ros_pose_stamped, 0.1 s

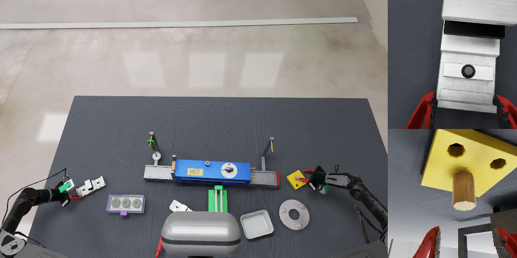R 446 -490 78, 37 44 -82, -77 64 -1, 42. L 389 591 41, 31 -46 -83, -85 -53 -2, 42. Camera 62 -3 1261, 48 2 -88, -1 -100 -2
right_pose: {position: {x: 0.4456, y: -0.4903, z: 0.0784}, orientation: {x: -0.406, y: 0.862, z: 0.126, w: 0.274}}
right_gripper: {position: 0.0417}
left_pose: {position: {x: 0.3889, y: 0.5911, z: 0.0411}, orientation: {x: 0.837, y: -0.465, z: 0.258, w: 0.131}}
left_gripper: {position: 0.0422}

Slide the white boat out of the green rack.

right_pose: {position: {x: 0.4457, y: -0.4903, z: 0.0784}, orientation: {x: -0.406, y: 0.862, z: 0.126, w: 0.275}}
right_gripper: {position: 0.0424}
left_pose: {position: {x: 0.3829, y: 0.5887, z: 0.0392}, orientation: {x: 0.837, y: -0.464, z: 0.254, w: 0.141}}
left_gripper: {position: 0.0000}
